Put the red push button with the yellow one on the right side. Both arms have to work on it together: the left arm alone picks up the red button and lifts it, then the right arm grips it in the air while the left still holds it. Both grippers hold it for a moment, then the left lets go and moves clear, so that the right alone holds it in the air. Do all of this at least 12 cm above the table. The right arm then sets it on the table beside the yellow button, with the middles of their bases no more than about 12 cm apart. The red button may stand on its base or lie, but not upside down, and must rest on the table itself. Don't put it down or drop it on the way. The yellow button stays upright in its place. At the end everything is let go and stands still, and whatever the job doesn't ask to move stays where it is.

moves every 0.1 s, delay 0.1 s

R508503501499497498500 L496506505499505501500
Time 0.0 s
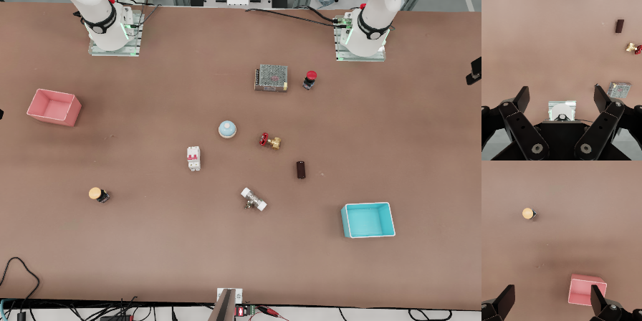C572 R352656323500600503400499505088e364593439 L631639335496600509400496500088e628590445

R516506502497494497500 L491511509499510503500
R530510504495489494500 L484520517498517505500
R542513508493486492500 L478525525497522507500
R549513513492484490500 L473527532496525509500
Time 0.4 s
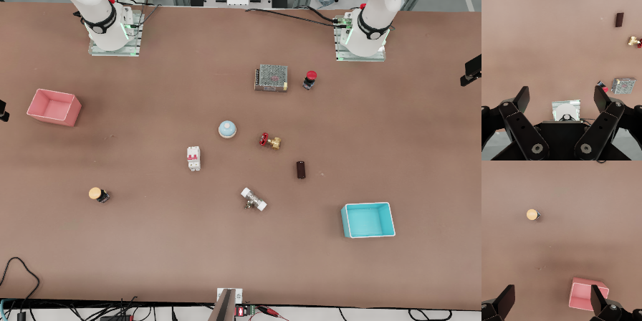C572 R354658322501600502400500501088e364593439 L631642335496599510400496507088e628590445

R550512517491483489500 L471527537495526510500
R550511518491483489500 L471527539494526510500
R549511519490483489500 L472527539494526510500
R548512518490483489500 L472528539494526510500
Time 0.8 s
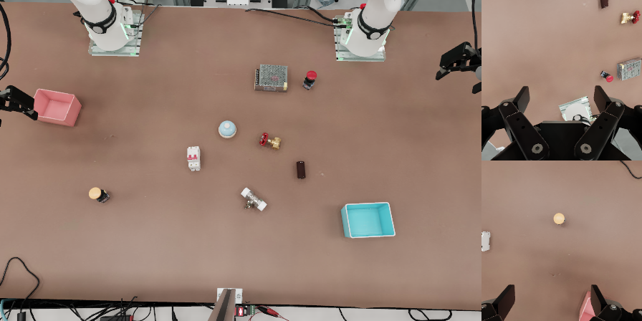C572 R370663323511599495402510482088e364591446 L623652343491599510408488536088e628589455

R548512518491483490500 L472528537495526510500
R548512517491483490500 L472528536495526511500
R548512516491483490500 L473528535495526511500
R548512515491483489500 L473528534494527511500
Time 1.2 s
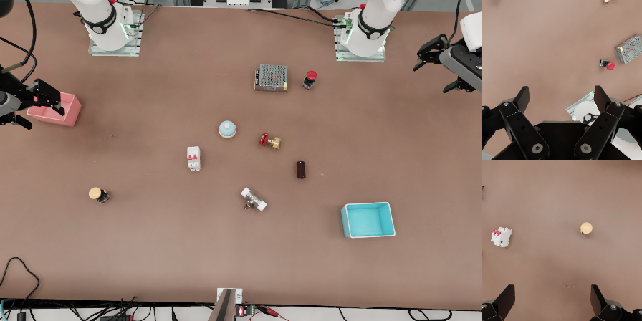C572 R382668325520598490407516467088e364590451 L616660350486598511420482557088e629589463

R548511515490483489500 L473528534494527511500
R547511515490483489500 L473527534494526511500
R547510515490483490500 L473527535494526511500
R547510516491483490500 L474526534494526511500
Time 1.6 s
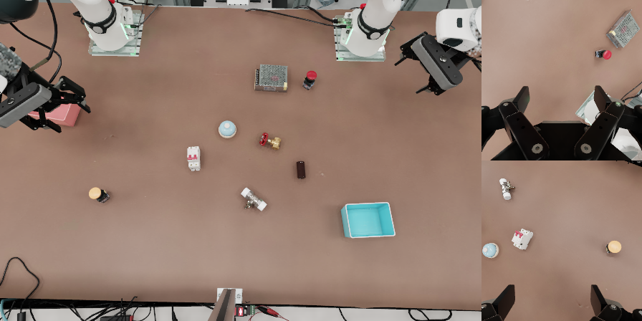C572 R398674328533594487417521448088e365590454 L608671359481597514444477580088e631590469

R547509515491483490500 L474526534495526511500
R547509514491484490500 L474526533495526511500
R546509513490484490500 L474526532495526512500
R546510513490484490500 L474527531494526512500
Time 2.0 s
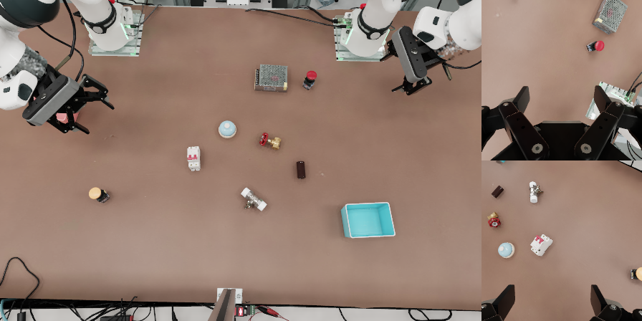C572 R412678331543589486430524433088e365590455 L601681368477596518470475592088e633590472

R546510512490484490500 L475527531494525512500
R546511511491484490500 L475527531494525511500
R546512509491484490500 L475526532495525511500
R547514507491484490500 L475526531495526512500
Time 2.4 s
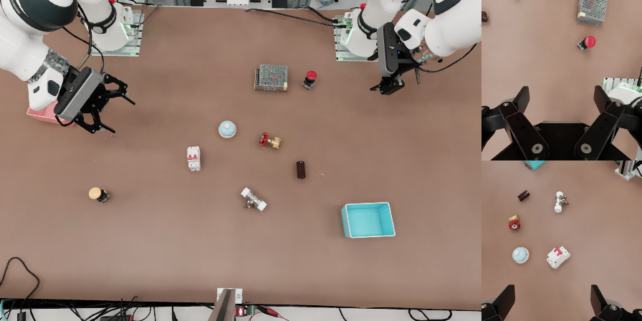C572 R425682335554583487445524420088e366590454 L595691376474594523499476597088e635590473

R547515505491484491500 L475526530495526512500
R547516505491484491500 L476527529495525512500
R547515504491484491500 L476528528495525511500
R547515504491484491500 L476529527495525511500
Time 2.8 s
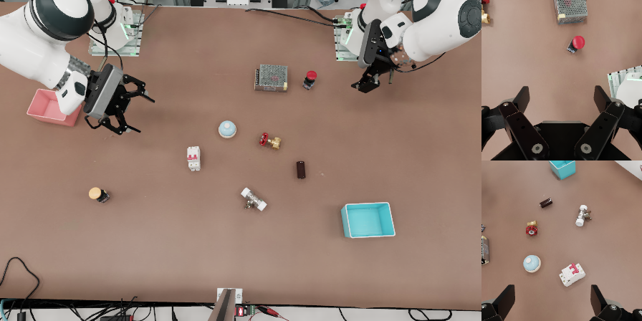C572 R439687338564577491462521410088e368591451 L588701384473592528527480594088e637591472

R548514502491484490500 L476530526496526511500
R549512501491484490500 L477532525497526511500
R549512500491484490500 L478534523497526511500
R550512500491484490500 L479536522497525510500
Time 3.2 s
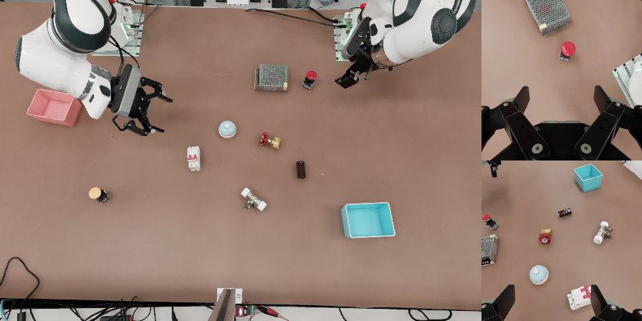C572 R452692341571570496479516404088e372592445 L582710392472591532554487583088e637590470

R551511501491483490500 L479538521497525510500
R549510501492484490500 L481537519498524509500
R544508500493486491500 L483533516498521508500
R538506498494488491500 L486528513499518507500
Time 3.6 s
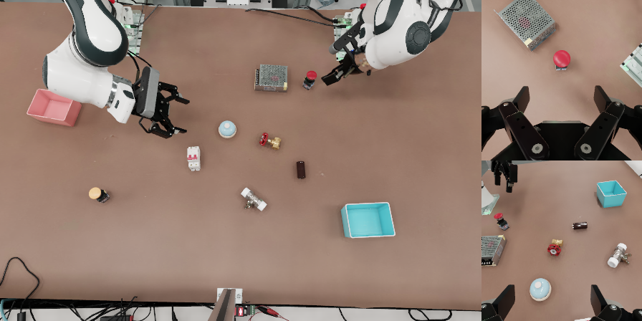C572 R465697343577564503496509400088e377595438 L577720399474589537575495566088e635590463

R527502497496492493500 L490519507499511505500
R523500497497494494500 L492515505499506504500
R520498497497494494500 L493513504499503503500
R520497498497495494500 L493512505500501503500
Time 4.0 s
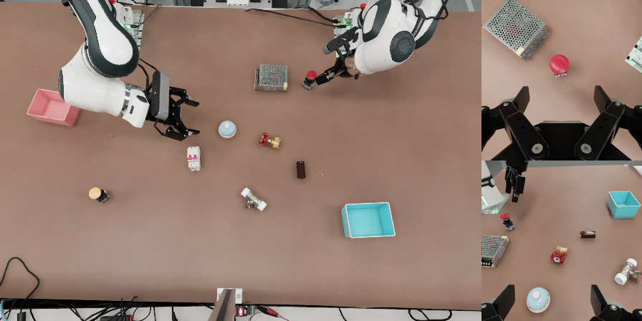C572 R472700344579561507506505400088e381597434 L575727402476589539583498556088e631589458

R519498498497495495500 L493511506
R518499498498496495500 L493511505
R518499498498496495500 L494511504499501502500
R517498498498496495500 L494511504
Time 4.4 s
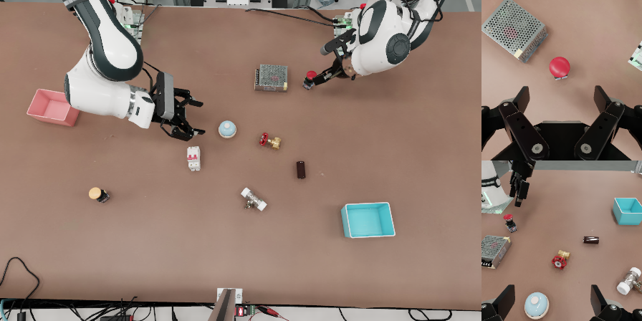C572 R475700344580559510510502401088e382598432 L574730403476588540583498555088e630589456

R517498498498496495500 L494511505
R514497498499497496500 L494508504
R512497497499498496500 L495505503
R510496497499499497500 L496503501
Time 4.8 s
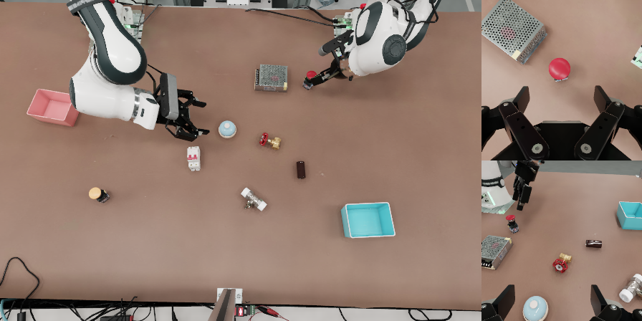C572 R477701344580558512514501401088e383599430 L573732404476589539584499555088e629589455

R508495497499499497500 L496502501
R508495497500500497500 L496502501
R507495497500500497500 L496502501
R506496498 L497502501
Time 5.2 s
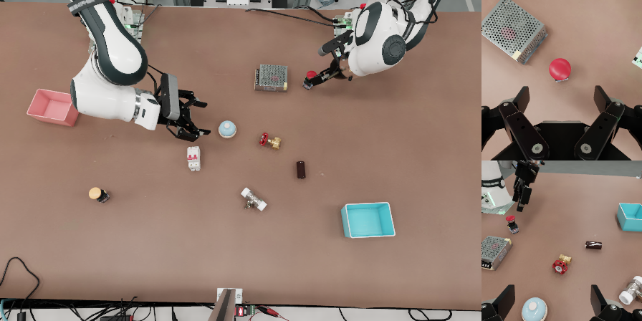C572 R478701344581557512514501401088e383599430 L573732404475589539584499555088e628589454

R504498498 L498501501
R502499499
hold
hold
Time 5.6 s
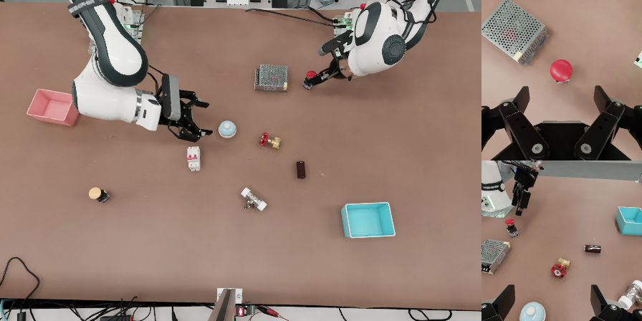C572 R480700344582556512514500401088e384600429 L572733405474588539584500555088e628589454

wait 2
L496508506
L493517511
L491525517
L491529519
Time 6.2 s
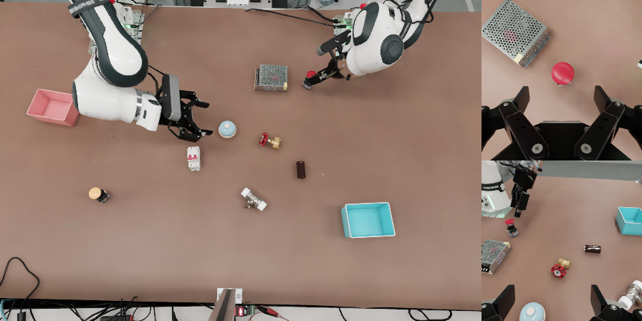C572 R480700344582556512514500401088e384600429 L571735406473588539583501555088e627589453

L491530519
L491530518
L494521512501501499491
L498513507501501499491
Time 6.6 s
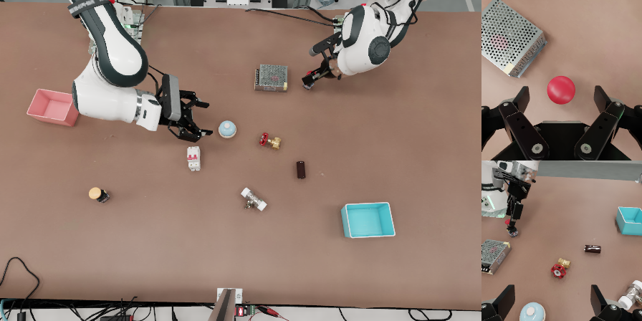C572 R480700344582556512514500401088e384600429 L567743412474588539583501555088e621590449

L499505501500500499482
L498500498500500500490
L497498498500500501481
L497498498500500501489
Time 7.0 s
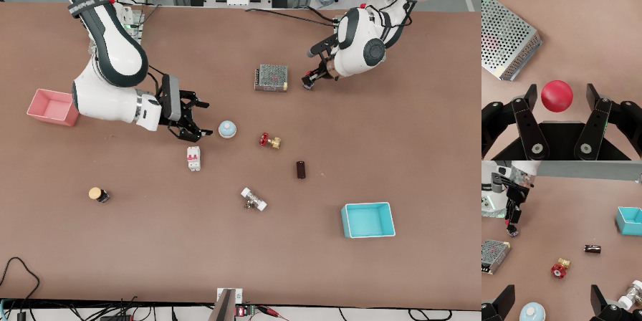C572 R480700344582556512514500401088e384600429 L568746414475589539584499555070e618591447

L497498498500500501482
L497498499500500501492
L498499499500500501460
L498499499500500500460
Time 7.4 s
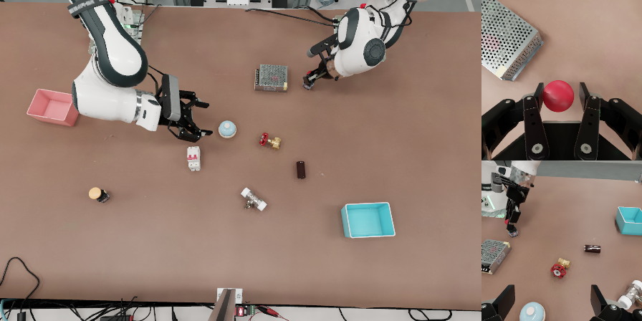C572 R480700343582556512514500401088e384600429 L567746413474588539584500555051e618591447

L499499500500500500460
L499500500500500500461
L500500501500500500461
L500500501500500500461
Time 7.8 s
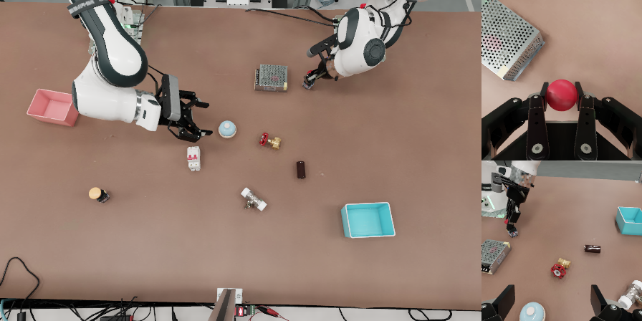C572 R480700344582556512514500401088e384600429 L567746413474588539584500555039e618590447

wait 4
L500489500
L500478500
L498454498500498500490
L497432497500496500490
L488424487500491500490
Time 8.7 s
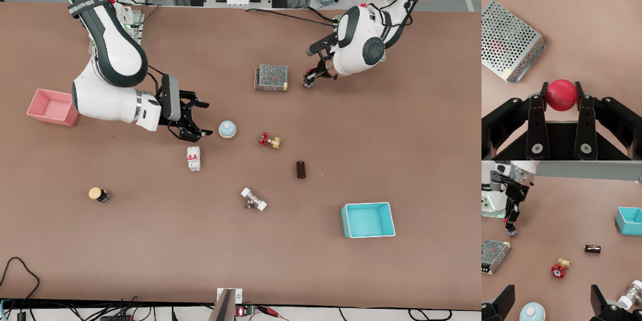C572 R480700344582556512514500401088e384600429 L566742413475588540584499554039e621590450

L483425480499487501490
L479445474498486500490
L477465472499487498490
L475483470500487497490
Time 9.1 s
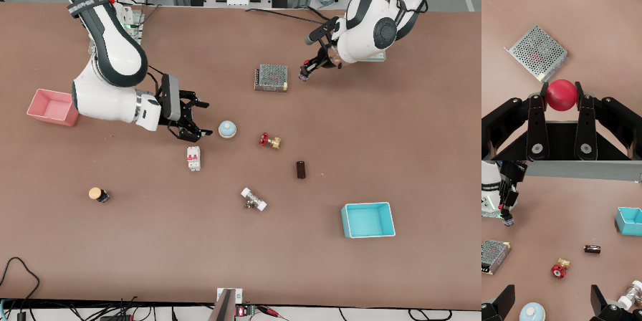C572 R480700344582556512514500401088e384600429 L558723407468588536577502564039e632589460

L472493468501487497490
L468500465502487497490
L465505463502487497490
L463507462502487497490
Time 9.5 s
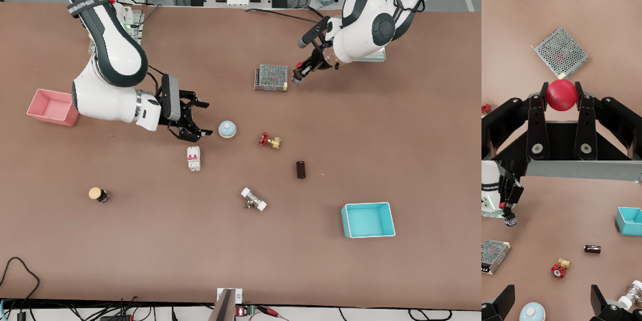C572 R480700344582556512514500401088e384600429 L549718400464588531569502573039e629589458

L462507461501487497490
L461506461501487497490
L461505461501486498490
L461504461501486498490
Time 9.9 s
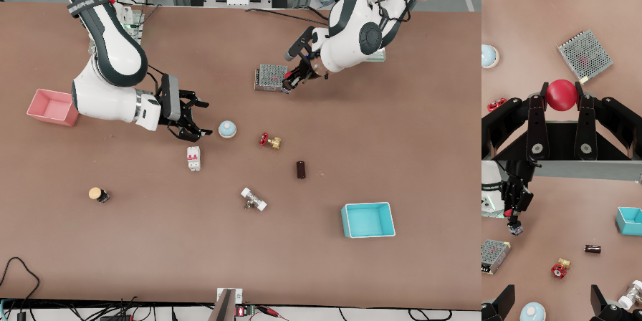C572 R480700344582556512514500401088e384600429 L538719390461588527560501580039e620590451

L461504461501486498490
L461504460501486498490
L461504460501486499490
L461503460501486499490
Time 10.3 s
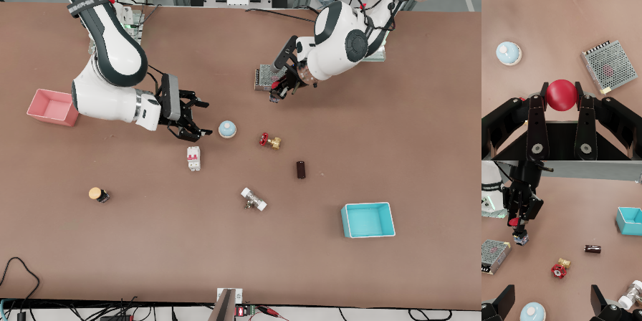C572 R480700344582556512514500401088e384600429 L527719381458588523549501587039e613592444

L461503460501486499490
L461499459501486499490
L461496459500486499490
L462492459500486499490
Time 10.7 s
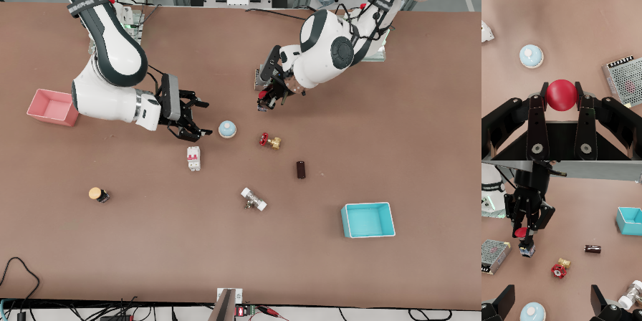C572 R480700344582556512514500401088e384600429 L516718371456588518538500592039e606595439

L463489460500486499490
L465485461500487499490
L467483461500487498490
L466476459500485497490
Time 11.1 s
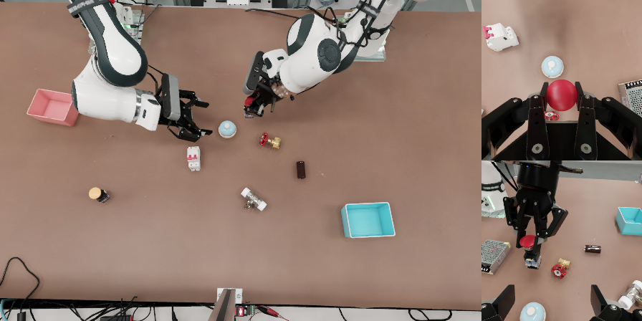C572 R480700344582556512514500401088e384600429 L505713363453587513526500597039e601597435

L464470456499484497490
L458463456499487497490
L454458455499490497490
L455461461500494497490
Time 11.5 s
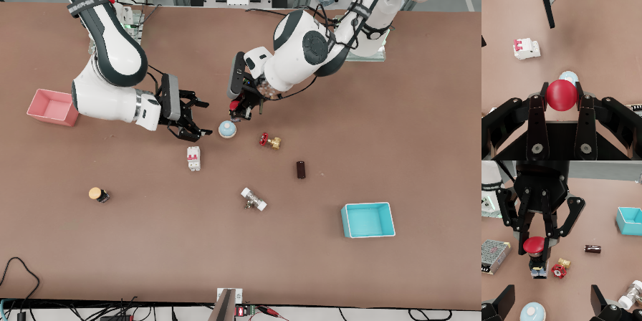C572 R480700344582556512514500401088e384600429 L494705355451587507514500599039e598599433

L458466466500496496490
L468477471499498496490
L477485475499498496490
L489494480499498496490
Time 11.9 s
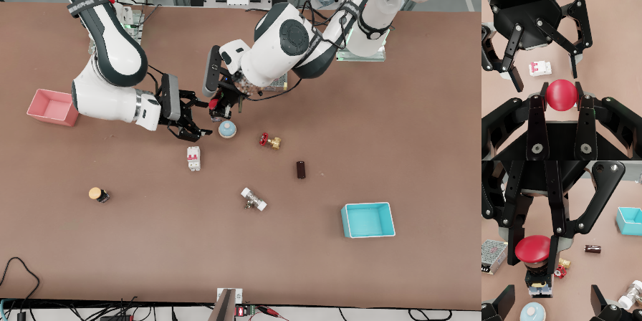C572 R480700344582556512514500401088e384600429 L479691348450587505510499600039e592604429

L498500483499498495490
L504502485499498495490
L507503486499498495490
L508502487499498495490
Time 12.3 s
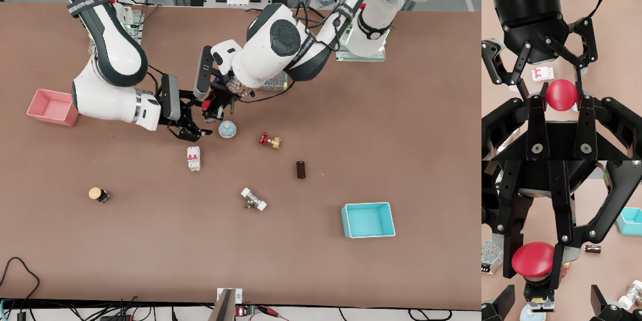C572 R480700344582556512514500401088e384600429 L475690347450587506510499600039e589606428

L508502487499498496490
L506501489499499497490
L503501493
L501502497
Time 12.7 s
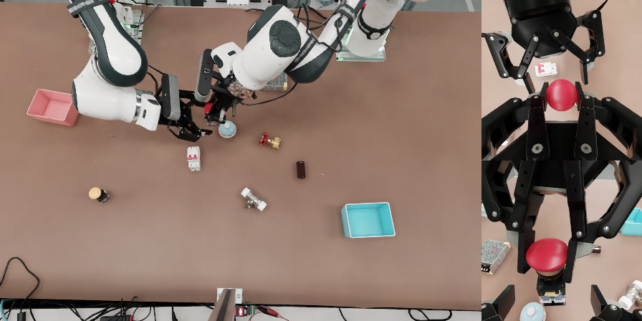C572 R480700344582556512514500401088e384600429 L477690344453588504509500600039e589606427

hold
hold
hold
hold
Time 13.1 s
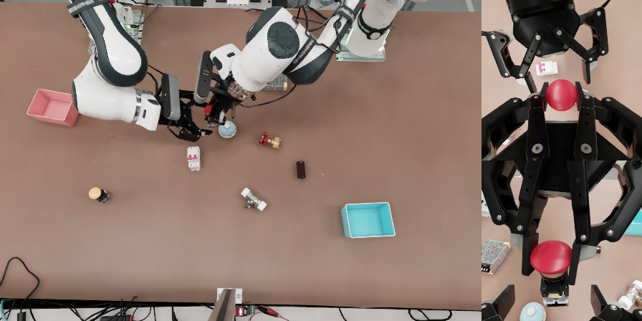C572 R480700344582556512514500401088e384600429 L477690344453588504509500600039e588607427

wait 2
R500501500500500500460
R500501500500500500460
R500501500500500500460
R500500500500500500460
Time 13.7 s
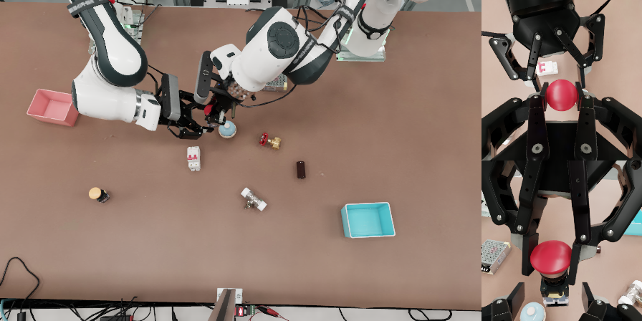C572 R480700344582556512514500401061e384600429 L477690344454588504509500600039e588607427

R500500500500500500460
R500500500500500500460
R501500501500499500468 L501498499
R501500501500499500468 L501498498
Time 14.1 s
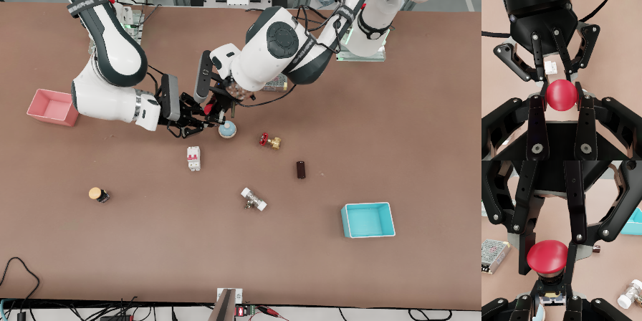C572 R479700343582556511514500401032e384600429 L477691344454589505509500600039e588607427

R501500501500499500468 L501498498
L501498498
L501498498
L501498498
L501498498
L501499498
L501499498
L501499499
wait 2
R501501502
R501502502
R501502502
R501502502
R501502502
R501502502
R501502502
R501502502
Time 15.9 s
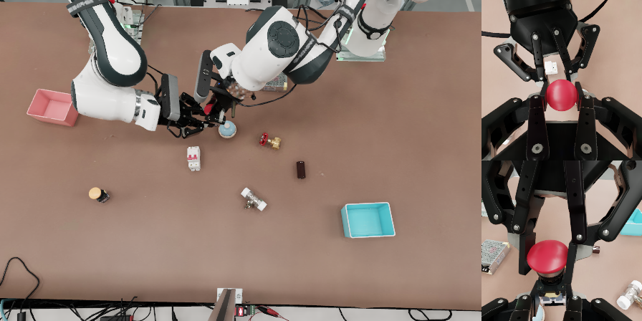C572 R479700343582556511514500401032e384600429 L477690344453588504509500600039e589607427

R501502502 L500500499500500500525
R500501502 L500499499500500500525
R500501501 L500499499500500500525
L500498500500500500519
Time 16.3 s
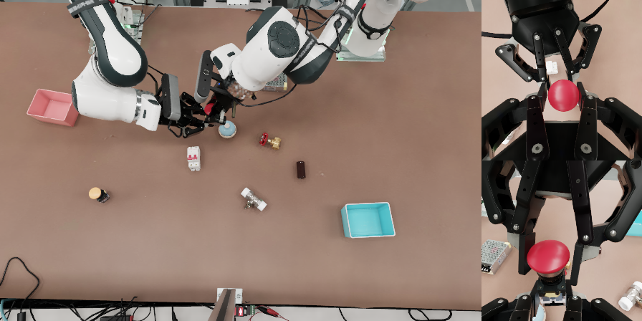C572 R480700344582556513515501401032e384600429 L477690343453588504508500600050e589607427

R498502496 L506488501501501500532
R497502494 L511478504501501499524
R491502493 L519466503501501499524
R486500491 L525458505502501499516
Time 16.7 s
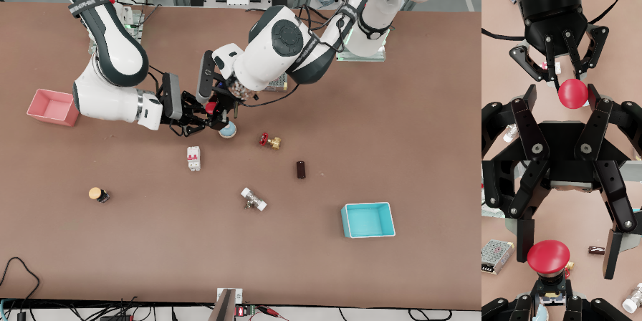C572 R480700345582556514516501401032e384600429 L478687341452588502507502600078e590606427

R481498488499503500490 L527460510503502498505
R474496486499503499490 L528463512503502497500
R468494485 L529467513503502496500
R465493487 L528471513503502496500
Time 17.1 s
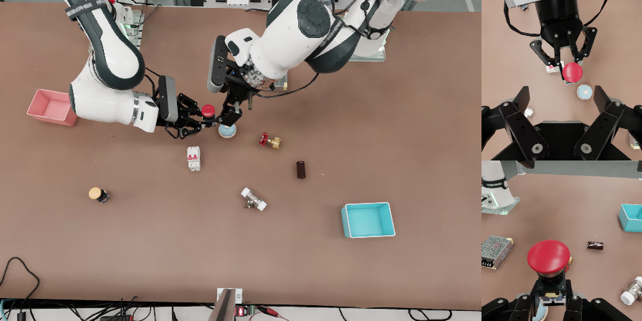C572 R476702344581557513516501401032e383600428 L486672339450587501507503600088e596601430

R463491488 L529471513503502496500
R463490489 L530470513503502496500
R465489490 L530471513504502496500
R461488490 L521482513504501496500
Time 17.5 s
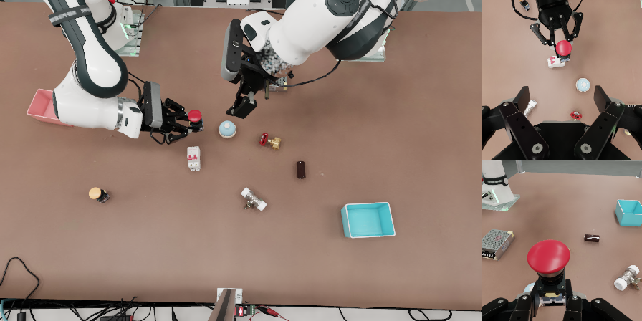C572 R466703340581556513515501401031e381600427 L494661339451587501507503600088e601598432

R456488490 L512493512503501497500
R451487489 L504502512503501497500
R449486488 L501508512503501496500
R449486488 L500509512503502496500
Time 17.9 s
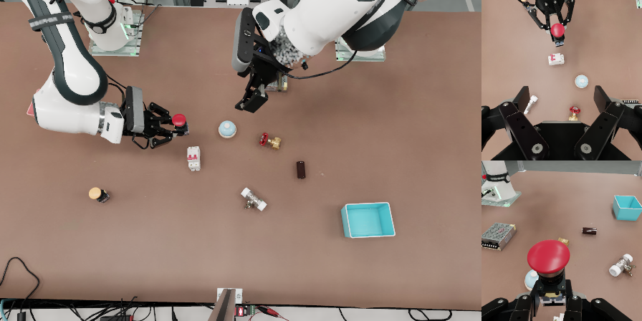C572 R455704337581557514516502401031e378600426 L498656339451587501507503600088e604597434

R450486488 L500509512503502496500
R451487488 L499507510503501497500
R452487487 L498505507
R452486486 L498503503
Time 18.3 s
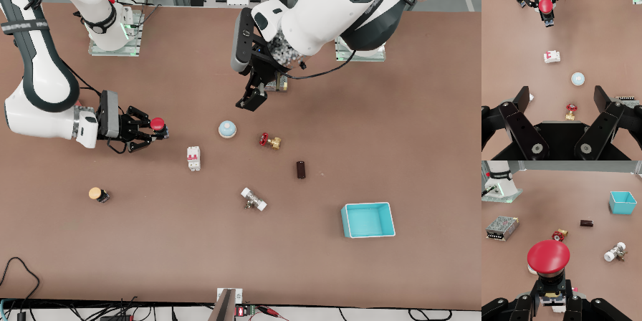C572 R440704334581556514515502401031e374600426 L498658341453588504509501600088e604597434

R452486484
R452486482
R452488481 L500500498
R453490480 L500500498
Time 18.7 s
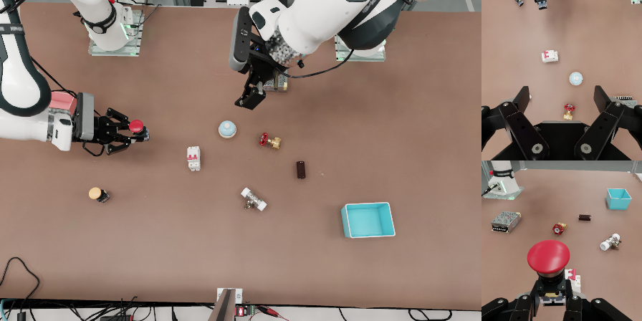C572 R426702332582556513515502401031e370600425 L498658342454588504509500600088e604597434

R453492479 L499500498
R453494479 L499500498
R453495478
R452495478
